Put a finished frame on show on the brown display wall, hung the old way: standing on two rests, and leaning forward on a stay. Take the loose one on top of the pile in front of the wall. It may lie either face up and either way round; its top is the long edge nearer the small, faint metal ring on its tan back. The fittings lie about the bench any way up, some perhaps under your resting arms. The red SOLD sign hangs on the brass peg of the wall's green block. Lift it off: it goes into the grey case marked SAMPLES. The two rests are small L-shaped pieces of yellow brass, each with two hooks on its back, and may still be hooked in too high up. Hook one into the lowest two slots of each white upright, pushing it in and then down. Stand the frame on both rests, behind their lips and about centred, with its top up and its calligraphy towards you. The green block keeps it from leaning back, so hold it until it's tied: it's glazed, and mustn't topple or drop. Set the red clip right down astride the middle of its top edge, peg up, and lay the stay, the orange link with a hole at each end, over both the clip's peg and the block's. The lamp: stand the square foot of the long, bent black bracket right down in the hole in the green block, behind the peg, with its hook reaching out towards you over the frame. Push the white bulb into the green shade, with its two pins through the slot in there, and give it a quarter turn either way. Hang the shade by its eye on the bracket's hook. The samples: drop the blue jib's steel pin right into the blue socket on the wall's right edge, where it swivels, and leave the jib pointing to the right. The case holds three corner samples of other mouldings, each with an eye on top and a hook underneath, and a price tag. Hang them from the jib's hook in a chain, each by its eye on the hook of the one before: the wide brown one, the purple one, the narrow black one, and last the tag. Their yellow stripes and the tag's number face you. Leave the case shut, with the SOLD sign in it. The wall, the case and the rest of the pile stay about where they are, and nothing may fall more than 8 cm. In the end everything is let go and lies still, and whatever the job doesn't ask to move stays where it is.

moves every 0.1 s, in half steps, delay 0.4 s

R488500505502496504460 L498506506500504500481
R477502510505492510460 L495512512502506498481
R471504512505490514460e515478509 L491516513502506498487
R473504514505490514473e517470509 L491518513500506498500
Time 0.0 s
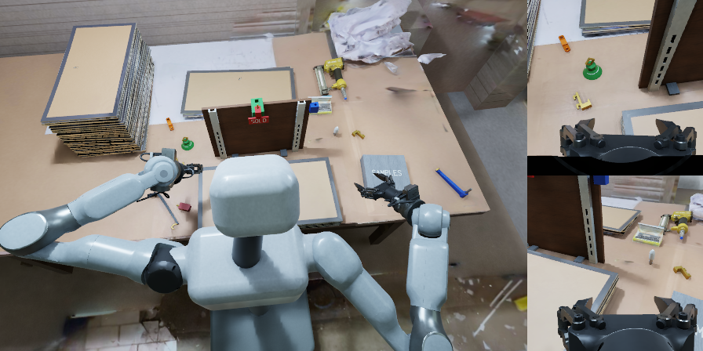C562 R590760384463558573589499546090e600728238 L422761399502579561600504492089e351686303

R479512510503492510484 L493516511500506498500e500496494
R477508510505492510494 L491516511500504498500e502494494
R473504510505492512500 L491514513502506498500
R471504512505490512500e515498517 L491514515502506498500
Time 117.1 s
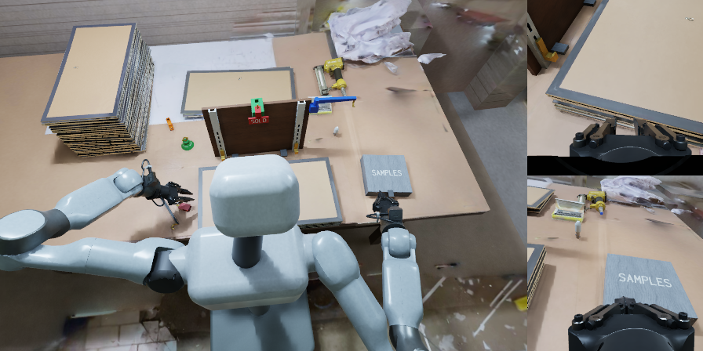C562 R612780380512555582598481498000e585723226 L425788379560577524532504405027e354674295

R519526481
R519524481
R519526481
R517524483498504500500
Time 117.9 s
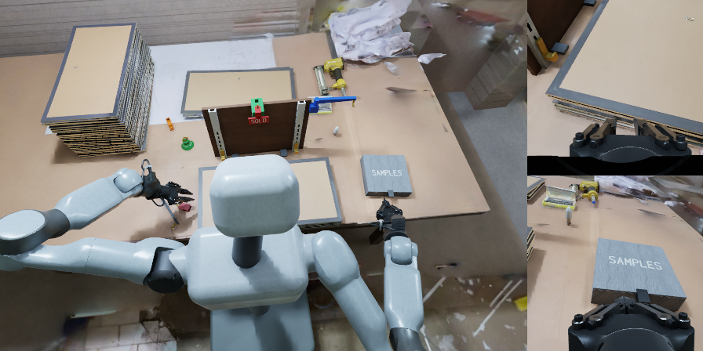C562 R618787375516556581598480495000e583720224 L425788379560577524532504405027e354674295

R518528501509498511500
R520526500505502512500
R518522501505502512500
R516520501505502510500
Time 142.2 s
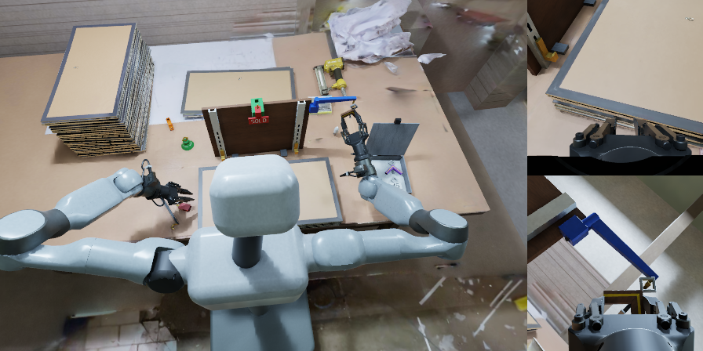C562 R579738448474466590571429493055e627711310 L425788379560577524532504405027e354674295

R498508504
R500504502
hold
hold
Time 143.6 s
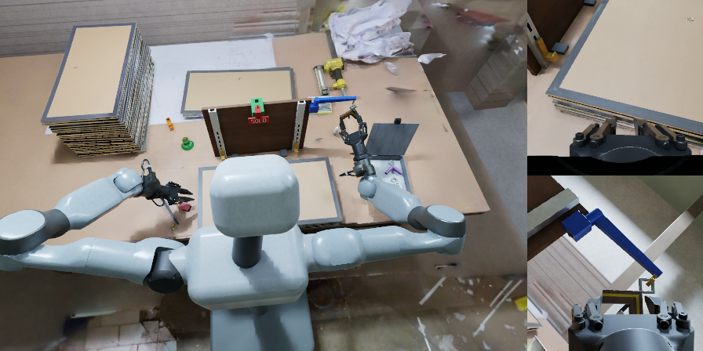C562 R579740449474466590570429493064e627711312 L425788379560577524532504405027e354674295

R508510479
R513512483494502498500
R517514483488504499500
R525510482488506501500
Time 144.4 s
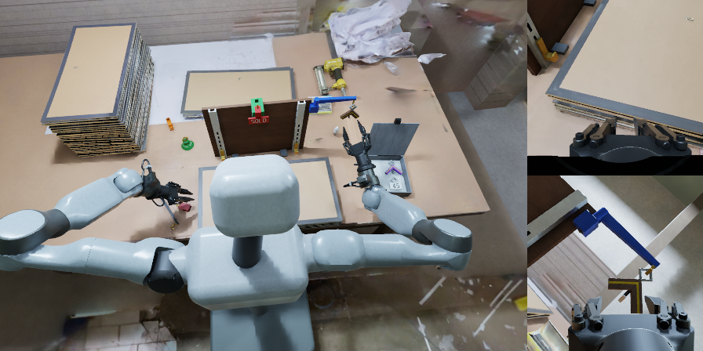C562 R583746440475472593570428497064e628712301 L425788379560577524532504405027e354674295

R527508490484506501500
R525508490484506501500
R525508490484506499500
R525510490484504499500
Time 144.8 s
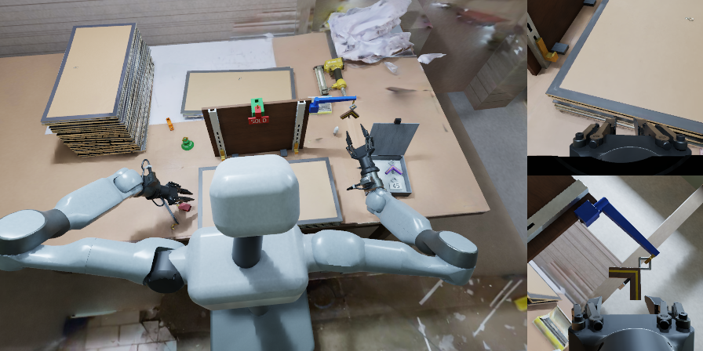C562 R587750438477481596569428502064e627712292 L425788379560577524532504405027e354674295

R527510490484504501500
R527510490484504501500
R525510490484504499500
R525510492482502499500
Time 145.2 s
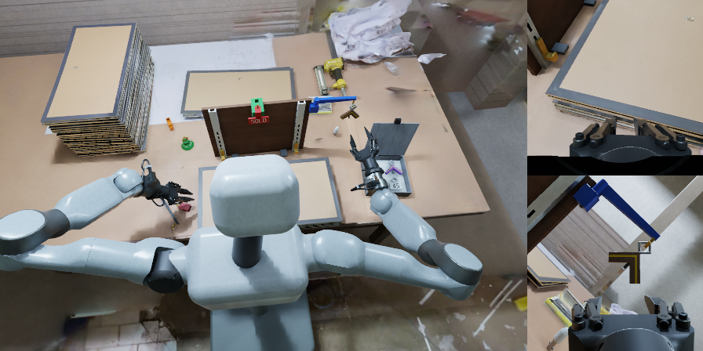C562 R591754436481494598570429509064e626712283 L425788379560577524532504405027e354674295

R523508492482502501500
R525508492484504501500
R515504493492502501500
R515504493492500501500
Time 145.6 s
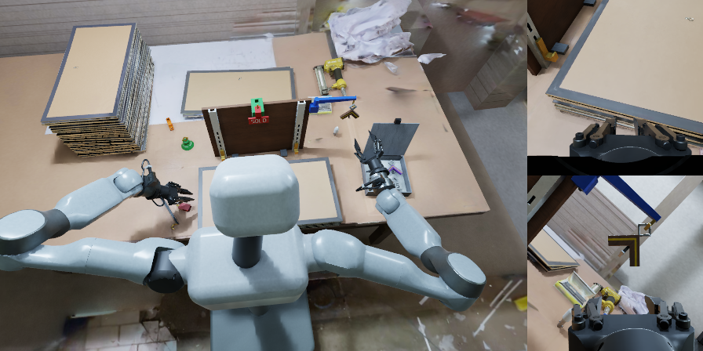C562 R596758434483507598570431517064e624711276 L425788379560577524532504405027e354674295

R519512493484500501500
R530510494484502499500
R528508494484502499500
R520506494490502501500
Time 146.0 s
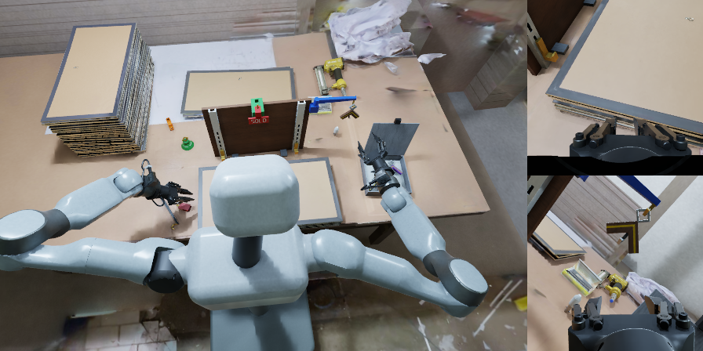C562 R600761433484517597571434524064e623710273 L425788379560577524532504405027e354674295

R520502494490502501500
R521514492484500501500
R528508494484500501500
R528512494484500501500
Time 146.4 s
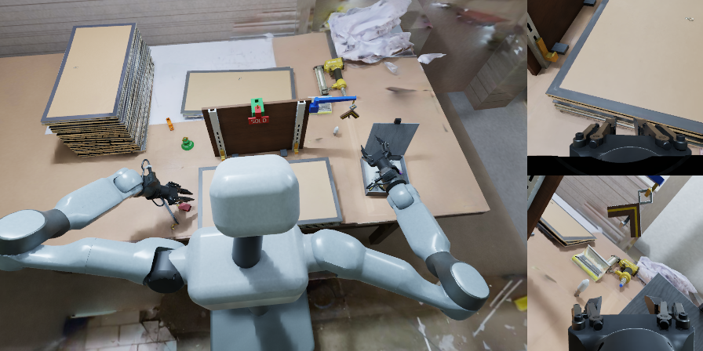C562 R604764431484529594572438531064e623709271 L425788379560577524532504405027e354674295

R518504497490500501500
R518506497490500501500
R520510494486500501500
R526512494484500499500
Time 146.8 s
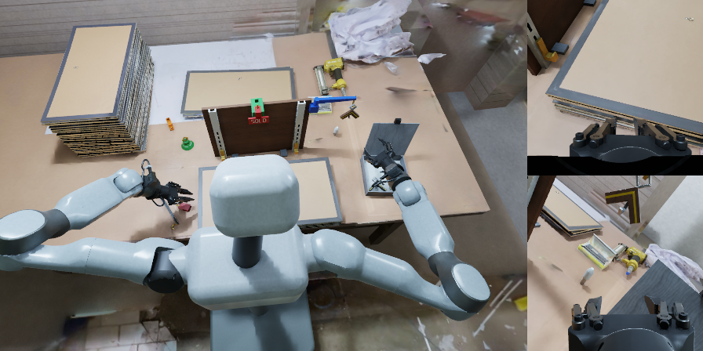C562 R608768429484539590573443538064e623709271 L425788379560577524532504405027e354674295

R524510494484500501500
R516504499490500501500
R516506499490498501500
R518512495484498501500
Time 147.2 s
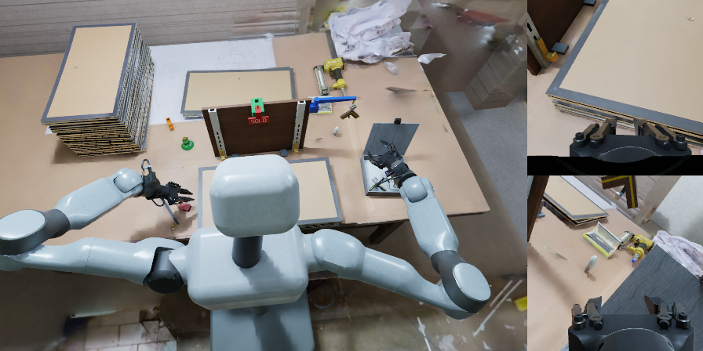C562 R612771428483548586573448544064e623708271 L425788379560577524532504405027e354674295

R526512494484500501500
R522510496484498501500
R516506497488500499500
R516504499490500499500
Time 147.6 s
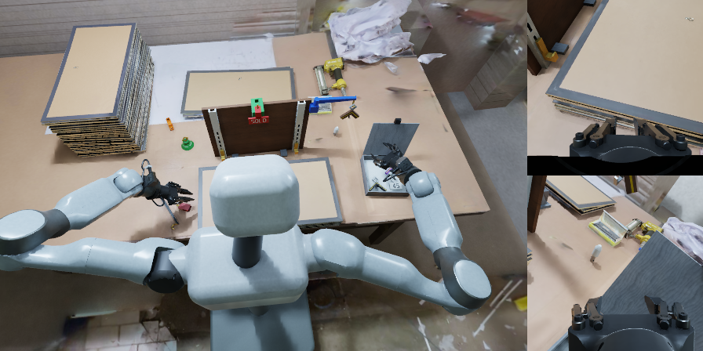C562 R616774426482557580573453549064e624708273 L425788379560577524532504405027e354674295

R517512493486498501500
R526512494484498501500
R524510494482498501500
R516506499490500501500
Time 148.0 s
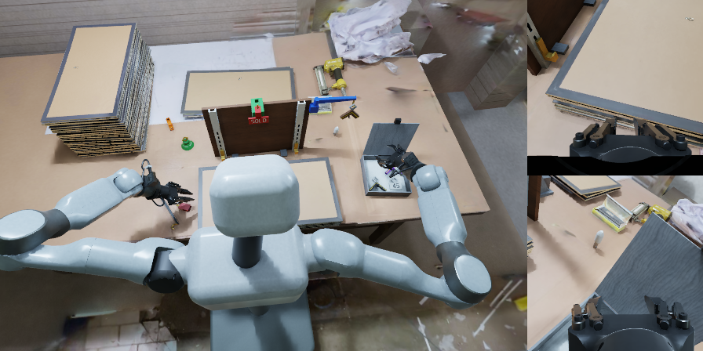C562 R620777424481565574574459554064e624707277 L425788379560577524532504405027e354674295

R516506501490500499500
R519512493484498499500
R522508494484498501500
R524510494484500501500
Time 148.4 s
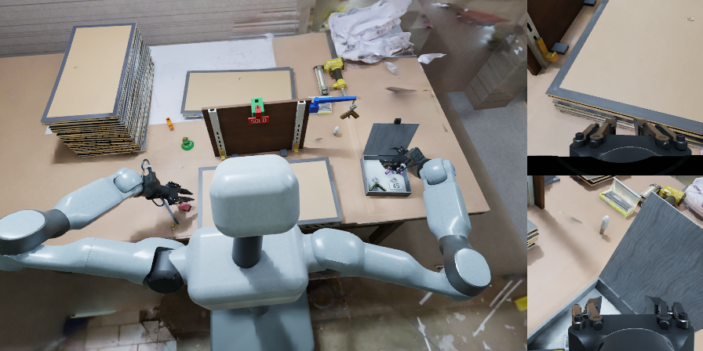C562 R624780422480573566573467559064e626707281 L425788379560577524532504405027e354674295

R516506499490500501500
R514506499490498501500
R519512493484498499500
R524512494482500499500
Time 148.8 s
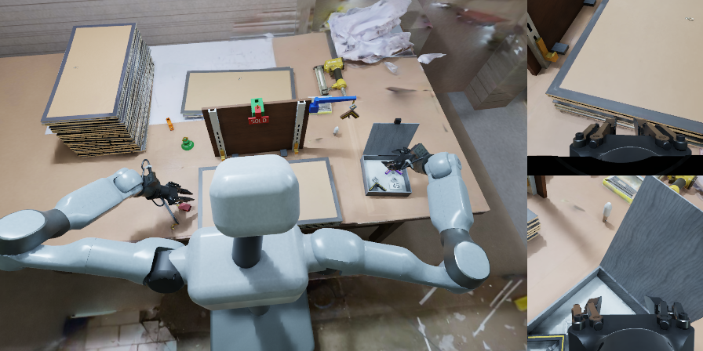C562 R628783420479580557573474563064e626707286 L425788379560577524532504405027e354674295

R520510494484500501500
R512504499490500501500
R514506497490500501500
R515508493486498499500
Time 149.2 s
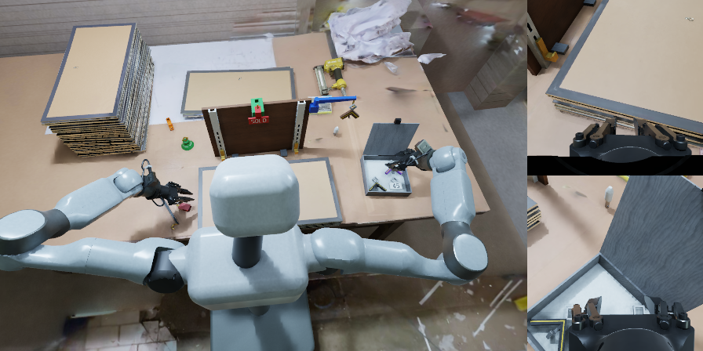C562 R632786417478585548573481566064e627707291 L425788379560577524532504405027e354674295

R519508493486500499500
R514506497488500501500
R514506497488500501500
R510504499492500501500
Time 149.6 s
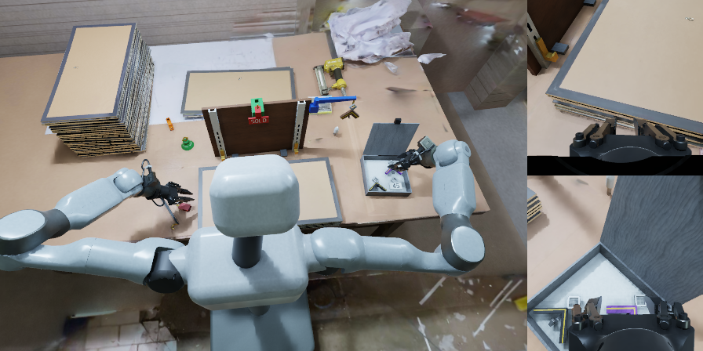C562 R635788415478589539573488568064e628708297 L425788379560577524532504405027e354674295

R504506504
R502510502496500500500
R502512500
R500512500496500500500
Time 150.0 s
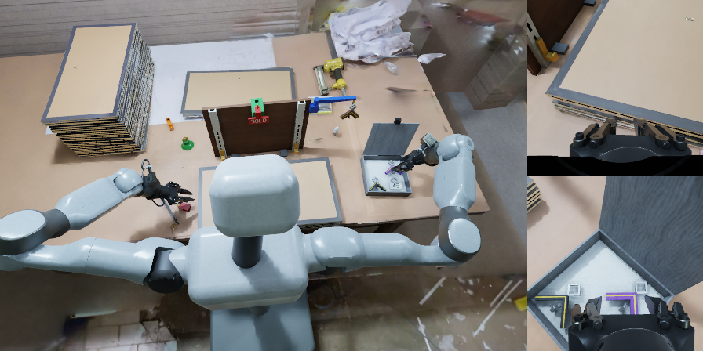C562 R638790413478593530572495569064e628709303 L425788379560577524532504405027e354674295

R502512498
R500512500496500500500
R502510500
R500510500496500500500
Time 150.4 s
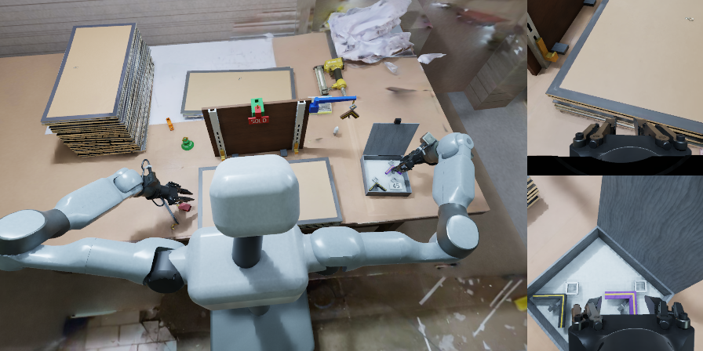C562 R639791414478593528572496569064e627710305 L425788379560577524532504405027e354674295

R500510498
R500510498496498500500
R502510498
R502510500496500498500
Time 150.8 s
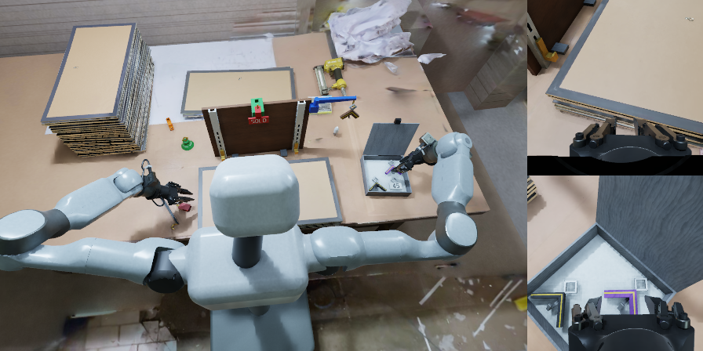C562 R639794414478594526573498569064e627710307 L425788379560577524532504405027e354674295

R500510500
R498510500
R500508500498500500500
R502504500
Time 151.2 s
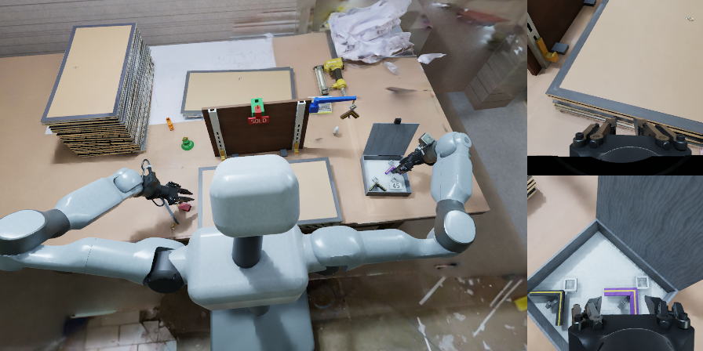C562 R640795413478594524572499569064e627711309 L425788379560577524532504405027e354674295

hold
hold
hold
R496506498
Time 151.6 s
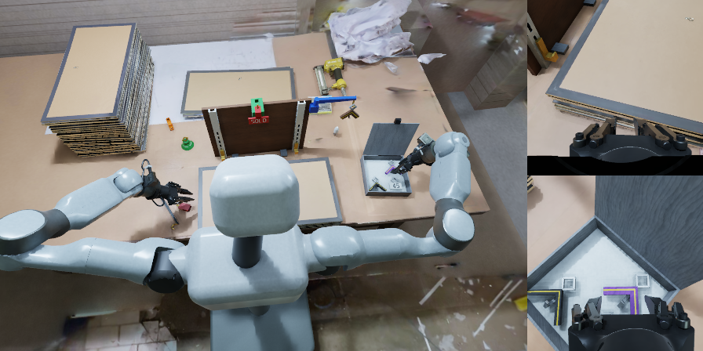C562 R640797413478595523572500569064e627711310 L425788379560577524532504405027e354674295

R494512498502500500500
R494516498504500500500
R498514496
R500512496502500500500
R498510498
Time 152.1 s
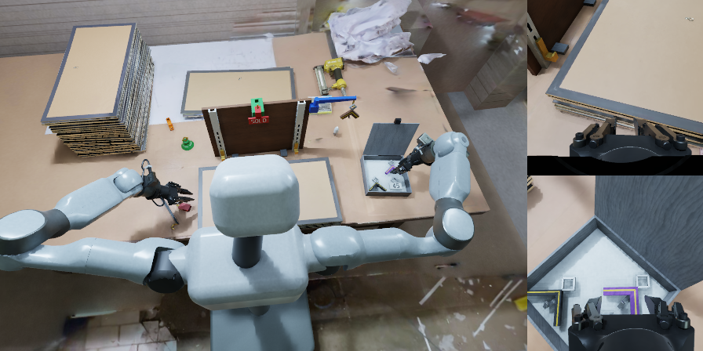C562 R639798414478595523572500569064e627711310 L425788379560577524532504405027e354674295

R500508496502500500500
R498508498
R500508498
R498510500
